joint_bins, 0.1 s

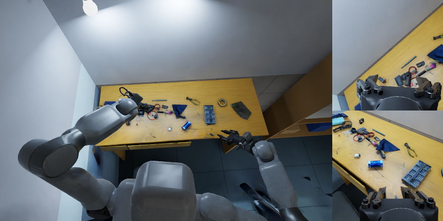R joints 14 -17 -55 114 59 -26 -42, 413 -353 175, 48 48 -73, 73 -69 3, 36. L joints 78 77 -50 -115 -142 22 -10, 530 129 330, 63 -8 -78, -50 -81 -32, 89. Camera 29 -40 1289, 42 2 -91, 7 -100 0

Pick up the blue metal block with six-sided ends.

127 131 128 128 126 128 127 102 135 130 125 130 127 126 125 255
